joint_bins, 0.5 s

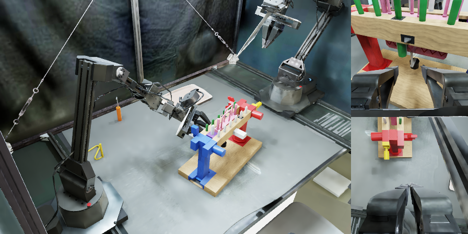R joints 1 -43 18 -1 87 -10, 0 -257 336, 1 43 -90, 98 17 9, 0. L joints 21 22 26 96 -65 -45, -36 10 101, -76 -53 -38, -56 83 -3, 35. Camera -573 586 755, 63 -49 -60, -62 -79 0

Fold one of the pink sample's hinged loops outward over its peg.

138 152 111 119 120 87 0 126 107 125 110 163 135 145
